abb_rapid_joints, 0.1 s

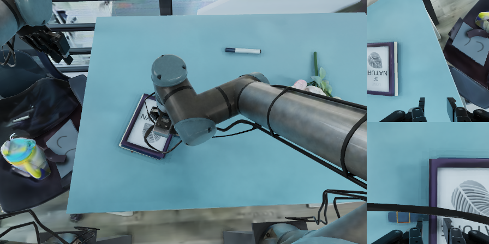R joints 113 -78 122 -133 -90 44, 378 -3 44, -1 0 -100, 36 93 0, 34. L joints 82 -81 97 -103 -104 13, 530 301 216, -8 -23 -97, 34 91 -24, 36. Camera 80 -15 756, 41 -3 -91, -4 -100 1
T_ROB_R: MoveAbsJ [113.3,-78.4,121.8,-133.2,-90.0,44.3], vmax, fine, tool0;
T_ROB_R: g_MoveTo 33.8;
T_ROB_L: MoveAbsJ [81.7,-81.4,97.1,-102.6,-103.9,12.6], vmax, fine, tool0;
T_ROB_L: g_MoveTo 36.2;

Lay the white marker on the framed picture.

T_ROB_R: MoveAbsJ [113.3,-79.3,121.3,-131.8,-90.0,44.3], vmax, fine, tool0;
T_ROB_R: g_MoveTo 37.6;
T_ROB_L: g_MoveTo 36.3;
